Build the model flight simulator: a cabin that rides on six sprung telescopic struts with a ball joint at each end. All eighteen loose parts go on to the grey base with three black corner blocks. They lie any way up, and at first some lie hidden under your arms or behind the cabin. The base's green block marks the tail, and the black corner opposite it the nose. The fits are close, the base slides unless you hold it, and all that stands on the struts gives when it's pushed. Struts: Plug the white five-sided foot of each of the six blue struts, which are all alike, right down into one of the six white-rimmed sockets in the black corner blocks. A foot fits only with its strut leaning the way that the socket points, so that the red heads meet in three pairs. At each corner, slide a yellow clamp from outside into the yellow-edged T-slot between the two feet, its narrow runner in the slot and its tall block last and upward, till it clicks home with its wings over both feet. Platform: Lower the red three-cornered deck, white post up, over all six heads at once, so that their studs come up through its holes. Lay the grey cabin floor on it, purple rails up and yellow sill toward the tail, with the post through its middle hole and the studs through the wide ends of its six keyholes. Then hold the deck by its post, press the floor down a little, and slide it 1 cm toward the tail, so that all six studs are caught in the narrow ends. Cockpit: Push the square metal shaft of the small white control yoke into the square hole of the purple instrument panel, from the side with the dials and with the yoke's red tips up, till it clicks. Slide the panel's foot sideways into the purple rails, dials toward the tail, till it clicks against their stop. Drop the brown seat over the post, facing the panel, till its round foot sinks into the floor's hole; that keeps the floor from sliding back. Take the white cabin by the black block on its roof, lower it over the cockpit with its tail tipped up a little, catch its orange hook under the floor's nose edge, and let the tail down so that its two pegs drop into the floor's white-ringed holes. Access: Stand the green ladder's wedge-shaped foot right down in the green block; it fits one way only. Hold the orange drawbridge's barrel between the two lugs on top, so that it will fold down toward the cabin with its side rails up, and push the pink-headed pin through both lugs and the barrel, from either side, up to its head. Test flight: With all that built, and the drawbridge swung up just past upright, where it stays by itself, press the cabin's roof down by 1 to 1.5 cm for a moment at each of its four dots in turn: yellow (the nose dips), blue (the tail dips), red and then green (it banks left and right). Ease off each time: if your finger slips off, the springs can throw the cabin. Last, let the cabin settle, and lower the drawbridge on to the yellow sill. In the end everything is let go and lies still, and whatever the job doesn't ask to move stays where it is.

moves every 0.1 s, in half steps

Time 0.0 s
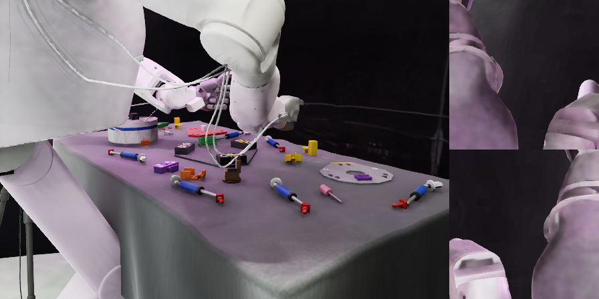C512 R539519528481493598417449480095e510479410 L516512565590482460543547577095e398477569

R502502501497500501500e503496502
R510508503492498502500e509482508
R523514504484498504500e517464515
R538514499476498505500e524448519
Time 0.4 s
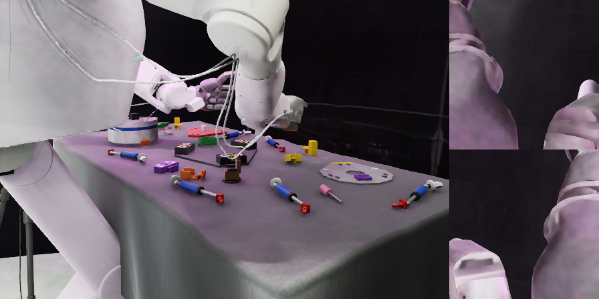C512 R543522529480502598418445484095e513473412 L516512565590482460543547577095e398477569

R555512489470500503500e526434520
R575506475467506501500e524424519
R593494460467512501500e519416516
R607480445468516500500e513412513
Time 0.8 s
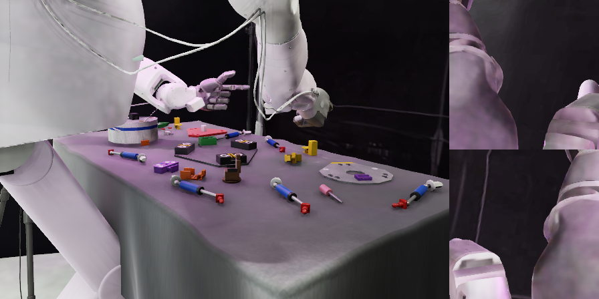C512 R561523521486526596419441505095e517457415 L516512565590482460543547577095e398477569

R613466434470520499500e506414506
R610454428476522497500e502422501
R595450430481520496500e497434498
R571458442487516499500e495450497
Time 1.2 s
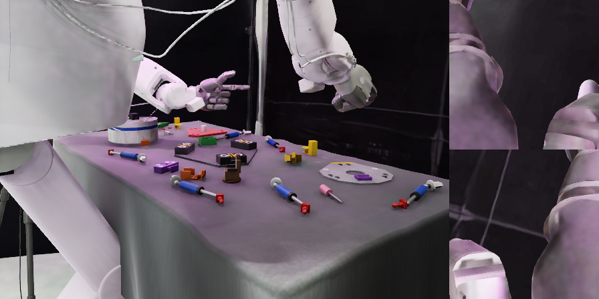C512 R581515507500541591421445525095e518442416 L516512565590482460543547577095e398477569

R541474466493510500500e497472498
R514490488e498490499
hold
hold
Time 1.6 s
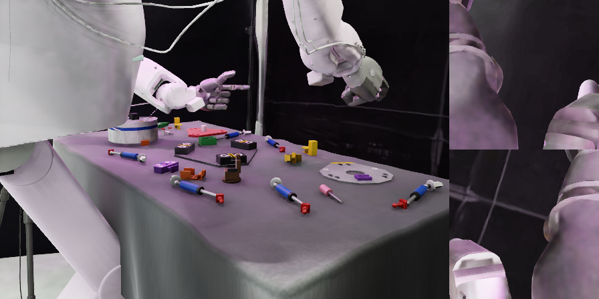C512 R587512503504544590422445530095e517438415 L516512565590482460543547577095e398477569

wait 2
R506518485496502500500e501504503
R521566441479506499500e502512508
R538616385462512498500e504522514
R547638342448516497500e503532518
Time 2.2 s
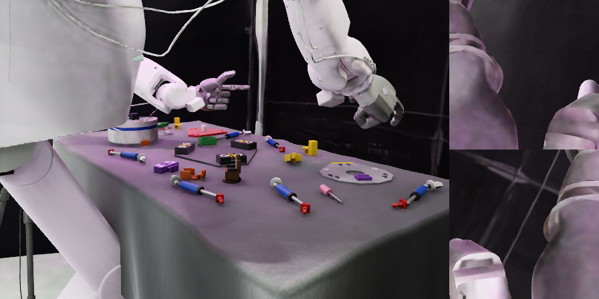C512 R593530484510562578424454546095e518442417 L516512565590482460543547577095e398477569

R548630317442516496500e503536518
R545604313442512491500e501538517
R540572333448506490500e500534516
R531542372458504492500e499528513
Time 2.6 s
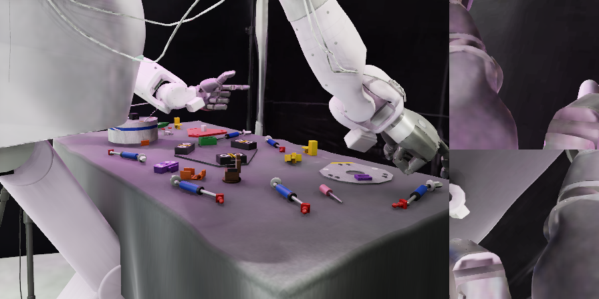C512 R602550446520587545427483566095e518449421 L516512565590482460543547577095e398477569

R519520425475502495500e499516509
R507506476491500499500e500506504
hold
hold
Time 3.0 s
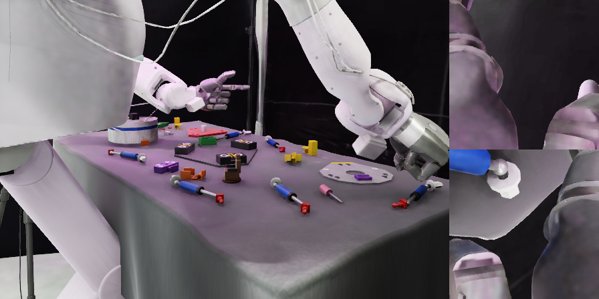C512 R604552440521590539427488567095e518451422 L516512565590482460543547577095e398477569

hold
hold
R500506500500500500460
R498510499501500498460
R497512501501500498471
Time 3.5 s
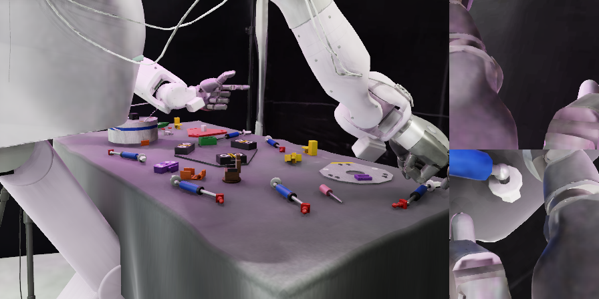C512 R604553440522590539427489567049e518452422 L516512565590482460543547577095e398477569

R498510499500500500485
R498508499500498500495
R499506502
R499506502500500500495
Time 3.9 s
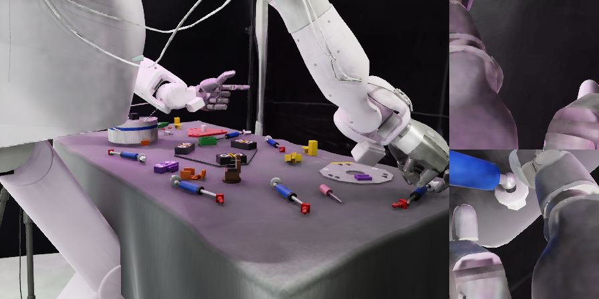C512 R604555440521590539426489567037e518454422 L516512565590482460543547577095e398477569

R499508502500500500495
R500508500
R500508500
R499508502
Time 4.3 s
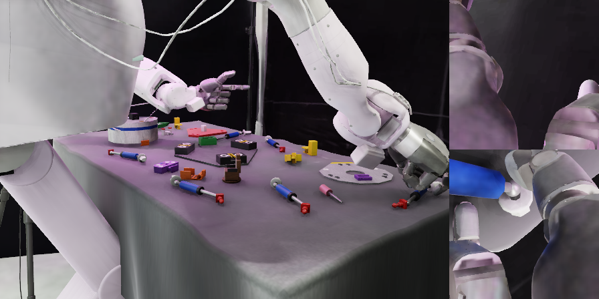C512 R604556440522590539426489567033e517455422 L516512565590482460543547577095e398477569

R499506502
R500506500500500500490
R501508503500500500490
R501504503
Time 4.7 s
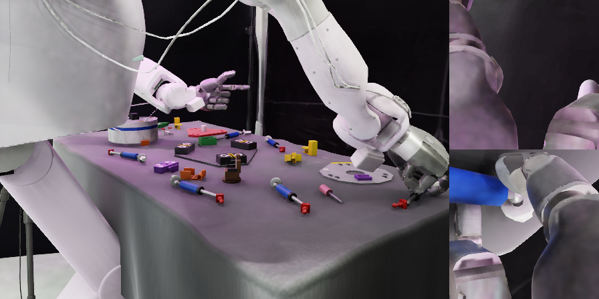C512 R604558440522590539426489567023e517457423 L516512565590482460543547577095e398477569

R500504500502500501491
R499506502502500501491
R498504499500500500485
R498500499500500500487
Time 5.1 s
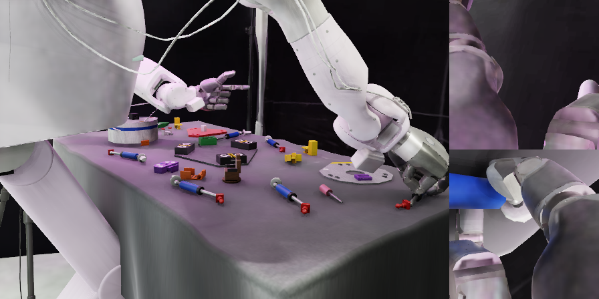C512 R604558441522589540426489566014e517457423 L516512565590482460543547577095e398477569

R498500499500500500489
R498502499499500502489
R498502499499500502489
hold
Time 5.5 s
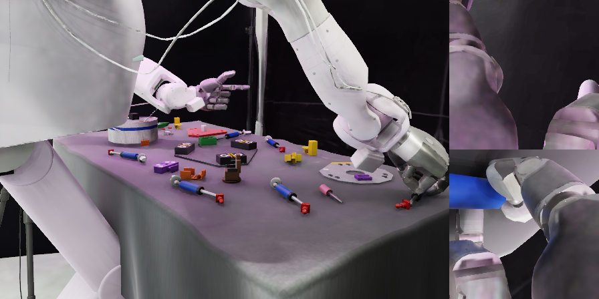C512 R604558441521589539426488566013e517457423 L516512565590482460543547577095e397476569

hold
L499504502496500502500e497500501
L494516506488504509500e489500503
L487530511476508516500e479498504
L477542512469510521500e471498506
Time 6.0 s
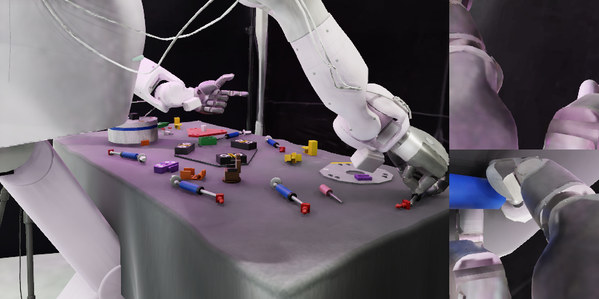C512 R604558441521589539426488566013e517457423 L514517566590485458542561568095e394476569

L468548507463514527500e465496507
L462548498459518529500e461494507
L455544490459520529500e459494506
L448538481462522529500e458494505
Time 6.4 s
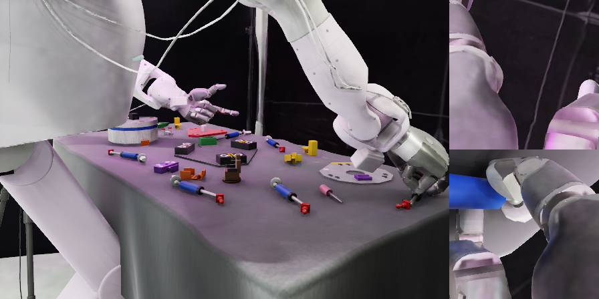C512 R604558441521589539426488566013e517457423 L505527565585491449533586539095e386475571

L443530478466524526500e459492503
L443522475470524524500e463490504
L449512477476522521500e468492502
L460506481483518513500e477494500
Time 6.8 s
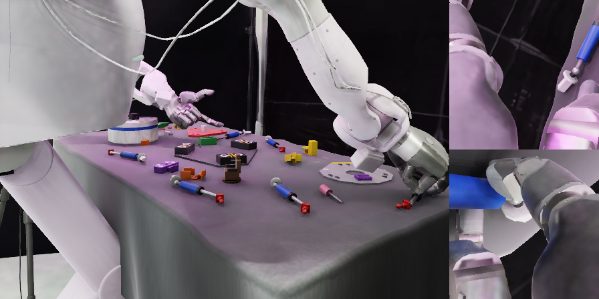C512 R604558441521589539426488566013e517457423 L494531559577492436522596515095e378473571

L477504489490510508500e487496502
L490502497e496498500
hold
hold
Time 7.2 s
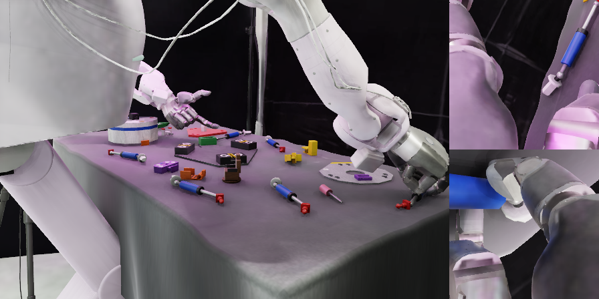C512 R604558441521589539426488566013e517457423 L492532558575493434520597512095e377473571

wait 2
R499496506504508500490e501494498
R492482525517526503490e502478492
R479464555533544510490e505458484
R464440593545554518490e503442479
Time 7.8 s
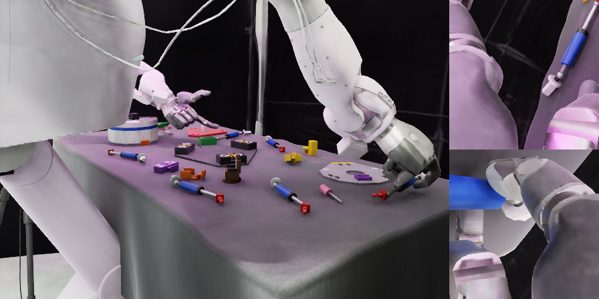C512 R599553449526583549446470579013e518451420 L492532558575493434520597512095e377473571

R444414627554556527490e501434470
R421386653556550535490e497432466
R405366660552540538490e493436465
R400358645546526536490e490446466
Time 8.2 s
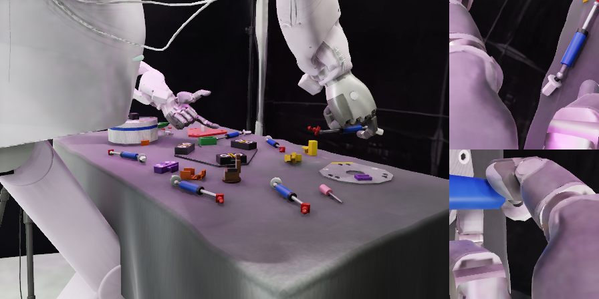C512 R582533478526569568485434573013e517438414 L492532558575493434520597512095e377473571

R412372610534512529490e489460471
R447418562519506516490e492476482
R483468520507504504490e497492494
R501492503
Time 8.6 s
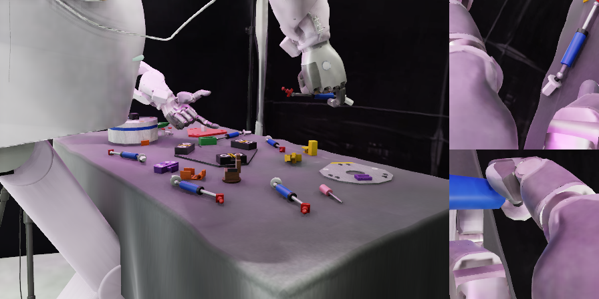C512 R569515494520561577499422562013e516433410 L492532558575493434520597512095e377473571

R505496499
R503496499
R503496499
R504496500
R504498500
hold
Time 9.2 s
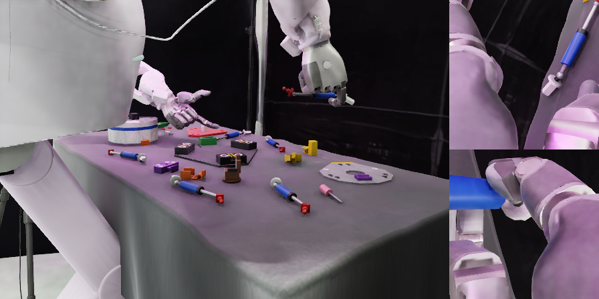C512 R569514494521560577499421562013e516433411 L492532558575493434520597512095e377473571

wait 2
R494504506501500503490e501502503
R482512522506500510490e504508514
R466526545510502518490e506518525
R447536566515504525490e508528537
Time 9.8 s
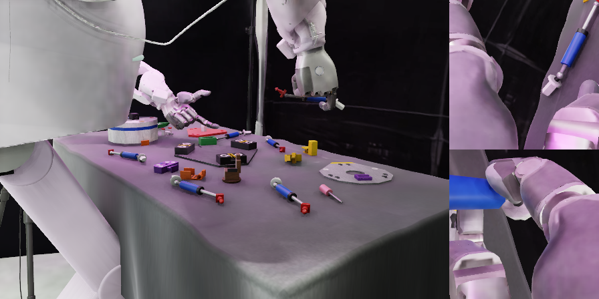C512 R564518501516557580509418557013e517436414 L492532558575493434520597512095e377473571

R429544581517506533490e508536546
R415548594521508540490e506546552
R403550601523510544490e502554555
R396548601523514548490e498558555
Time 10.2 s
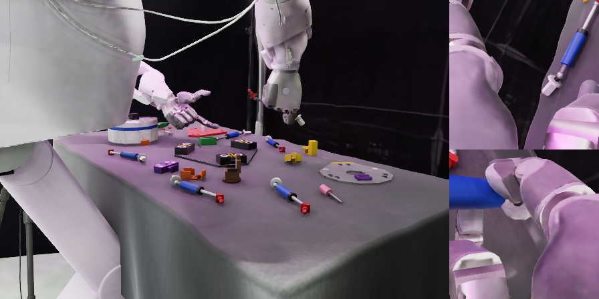C512 R544528522506547588540418541013e517446425 L492532558575493434520597512095e377473571

R391544598523516551490e495562553
R393538590522516550490e488564548
R401532581518518548490e486562543
R413524569515518546490e483556536
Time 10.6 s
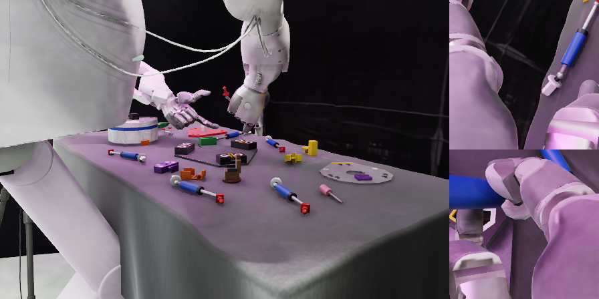C512 R522536541503534594573435521013e515459435 L492532558575493434520597512095e377473571

R429518553510514538490e483546529
R449514539507512527490e486534520
R471508522505508515490e491520511
R490502508501502505490e498508503
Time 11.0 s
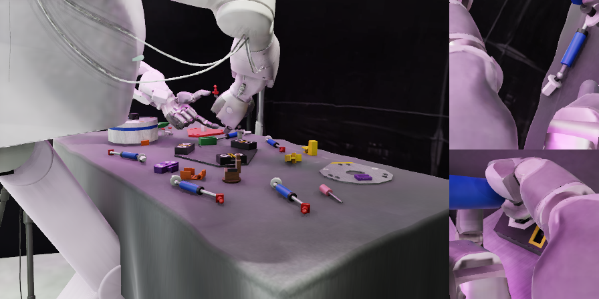C512 R513538548505530595584448512013e513466439 L492532558575493434520597512095e377473571

hold
hold
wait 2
R500504500498494503490
R502506501493490508490
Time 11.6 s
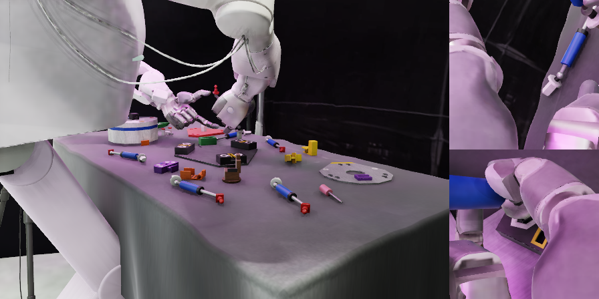C512 R513539549501532595585450516013e512466441 L492532558575493434520597512095e377473571

R502506501495494504490
R500508500
R500510500
R500510500e497490512
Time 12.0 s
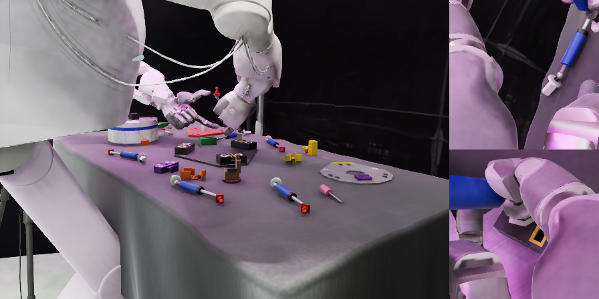C512 R513540549499533594585451518013e511466443 L492532558575493434520597512095e377473571

R500510500e497488512
R502506501
R500508500
R500508500
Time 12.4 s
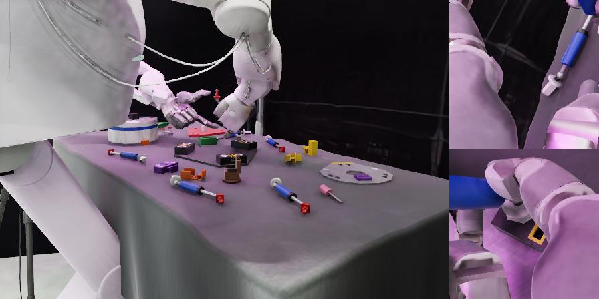C512 R513542549499533594586451518013e511465444 L492532558575493434520597512095e377473571

R500508500
R500508500
R500504500
R500504500
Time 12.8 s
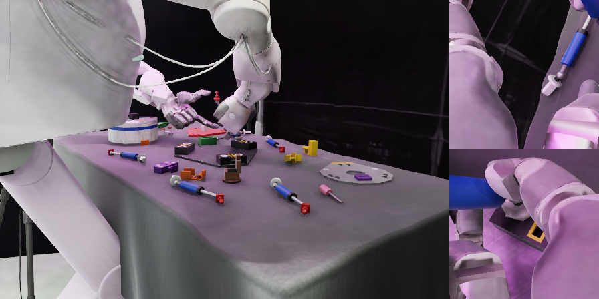C512 R513543549499533594586451518013e510466445 L492532558575493434520597512095e377473571

R500508500
R500508500
R500508500
R500508500
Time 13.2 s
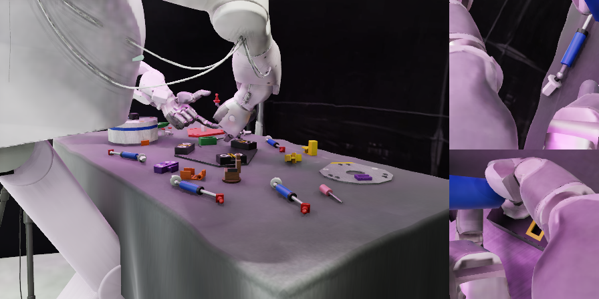C512 R513545549499533594586451518013e510466445 L492532558575493434520597512095e377473571

R500508500e497496510
R500506500e497494510
R500504500
hold
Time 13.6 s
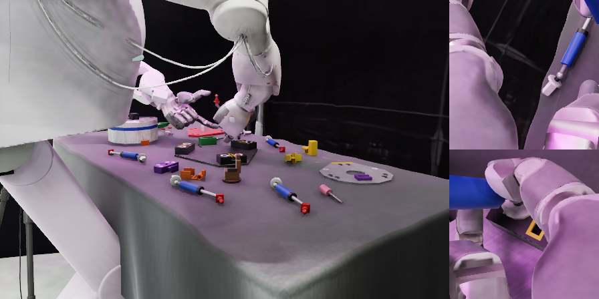C512 R513546549499532595586451517013e510466447 L492532558575493434520597512095e377473571

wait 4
R501504498
R501504498
hold
R501504498
R501504498
R499504497
R499504497
R501504498498500499514
R502504497498500499509
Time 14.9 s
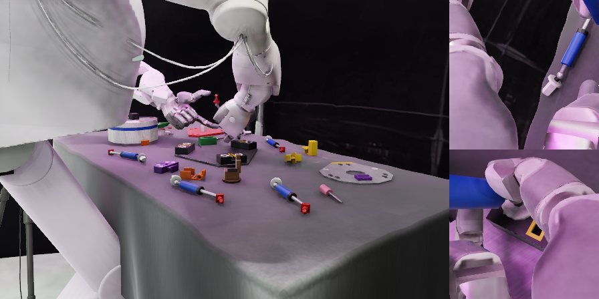C512 R513546549499533595586451518015e510466447 L492532558575493434520597512095e377473571

R500502496498500499517
R501500498500500500514
R501498498500500500507
R500498496
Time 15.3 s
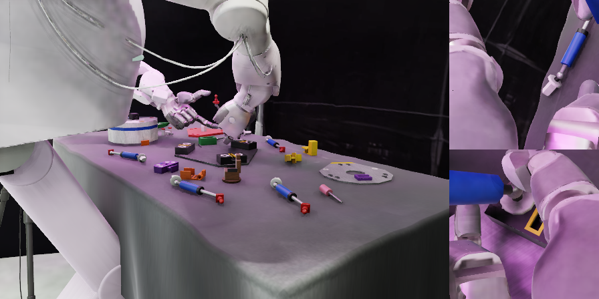C512 R513546548499533594585451518029e510466446 L492532558575493434520597512095e377473571

R500498496
hold
hold
hold
R502498489498498499500e506492494
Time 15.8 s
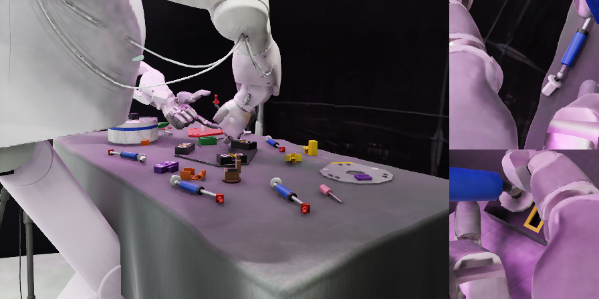C512 R513546548499533594585451518029e510466446 L492532558575493434520597512095e377473571

R502492457493490496500e516470477
R503486420486482492500e528446456
R502482394483480490500e530434441
R498482385483482493500e524434435
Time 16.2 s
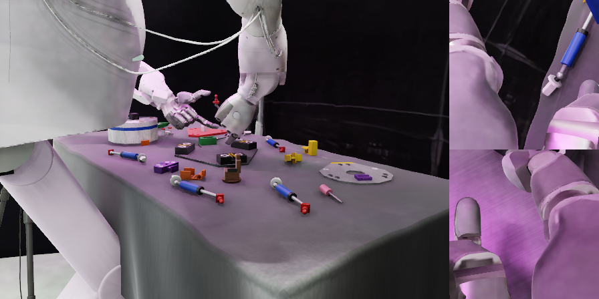C512 R512543529489543589579449535029e515454436 L492532558575493434520597512095e377473571

R494486399486488496500e516444442
R494490436491494499500e508466463
R498496476e502488485
R500500496
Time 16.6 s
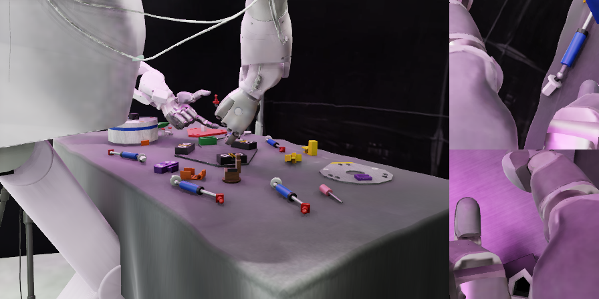C512 R511542518485548586577450541029e517447429 L492532558575493434520597512095e377473571

hold
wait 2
R489502491497496501500e499492502
R465504468488490500500e499474506
R441508435475484499500e496452511
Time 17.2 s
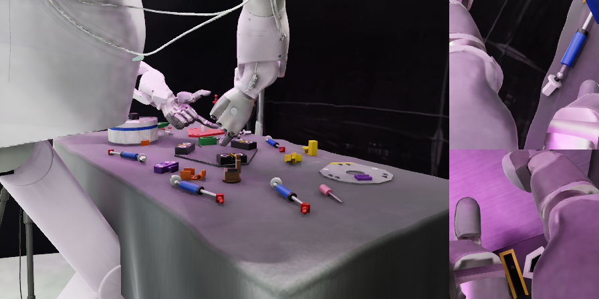C512 R507542514482552584575453546029e517445430 L492532558575493434520597512095e377473571

R433512400464482498500e491436516
R438508373460482497500e485426514
R452502358457486498500e481424512
R467494360458492496500e479430508
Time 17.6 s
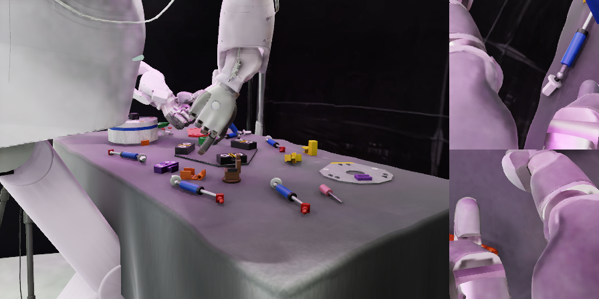C512 R493544483473577558567472568029e514429433 L492532558575493434520597512095e377473571

R479488383467496497500e479444504
R492490428480500498500e487466502
R498496476492500498500e496488500
hold
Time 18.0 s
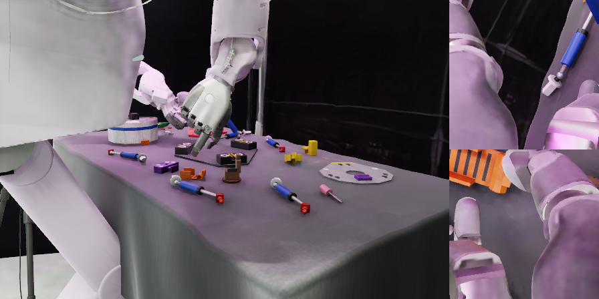C512 R491543470474584547566480572029e511422433 L492532558575493434520597512095e377473571

hold
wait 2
R487512474496504502500e501502503
R462538415485512505500e500508512
R449548374476520505500e500512519
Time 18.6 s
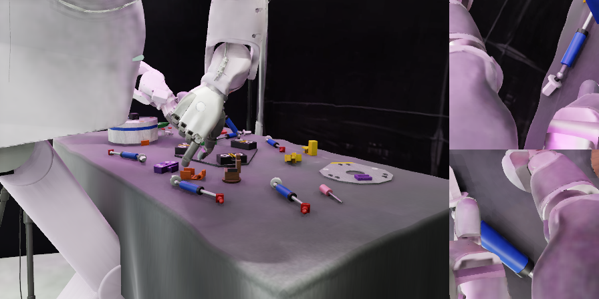C512 R485548458475587543572487569029e511423434 L492532558575493434520597512095e377473571

R462532399480516502500e500508516
R487510460493506500500e500502507
R499500495
hold
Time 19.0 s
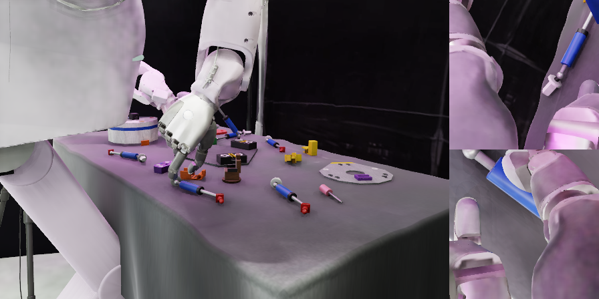C512 R482551449477589539575491566029e511424436 L492532558575493434520597512095e377473571

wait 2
R500506500500500500507
R502512501500500500507
R503512502
R502512501
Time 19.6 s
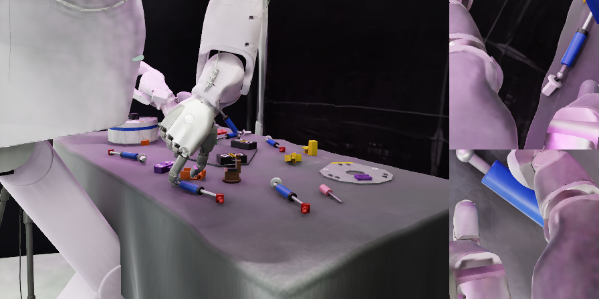C512 R482553449477589539575491565035e512426437 L492532558575493434520597512095e377473571

R502510501
R502506501
R502506501500500500495
R502506501500500500495
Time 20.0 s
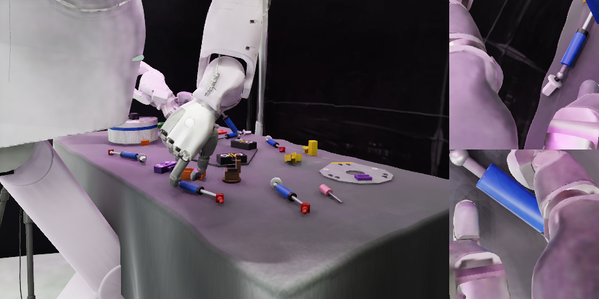C512 R483555449477589538575491565034e512427437 L492532558575493434520597512095e377473571

R500506500
R500508500
R502508501
R502508501
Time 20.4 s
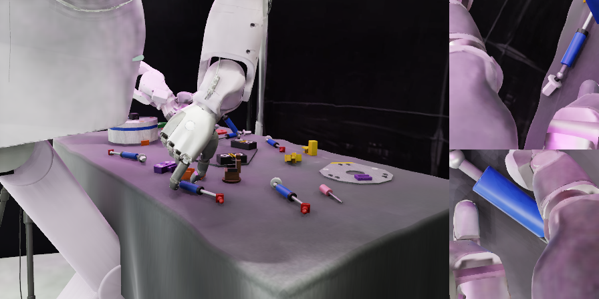C512 R483556449477589538575491565033e512429438 L492532558575493434520597512095e377473571

R500504500
R500504500500500500490
R501508503500500500490
R501508503
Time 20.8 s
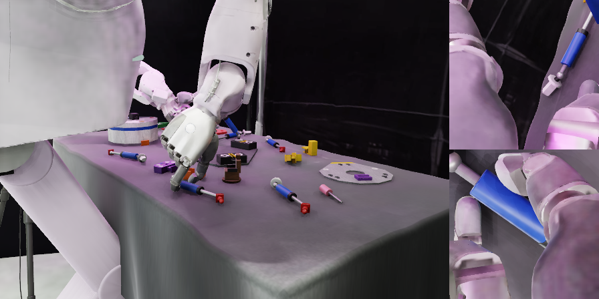C512 R483557449477589538575492565023e513430438 L492532558575493434520597512095e377473571

R499506502500500500492
R499506502500500500491
R499504502500500500484
R500500500500500500487
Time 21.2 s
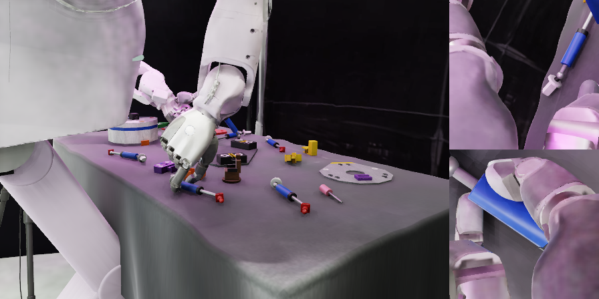C512 R483558449477589538575492565013e513431439 L492532558575493434520597512095e377473571

R502500501501500498490
R502500501501500498490
R500500500500500500490
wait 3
R499492509506496501490e502494489
